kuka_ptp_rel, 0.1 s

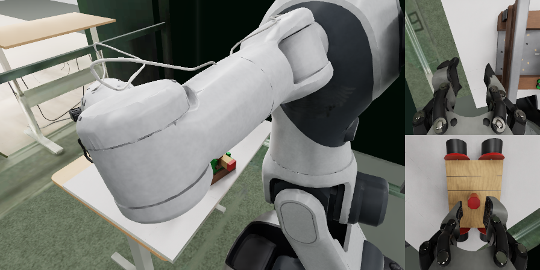R joints -54 -25 35 -99 -34 -16 41, 402 -261 78, 32 38 -87, 76 -65 0, 36. L joints 25 -4 -12 -118 6 16 -40, 408 350 217, 48 -12 -87, -26 -97 0, 39. Camera -114 660 698, 44 -67 -60, -83 -55 0

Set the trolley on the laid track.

R: PTP_REL {A1 0.02, A2 -0.55, A3 -0.16, A4 0.48, A5 -0.34, A6 0.04, A7 -0.09}
R: GRIP(37.3)
L: GRIP(39.6)
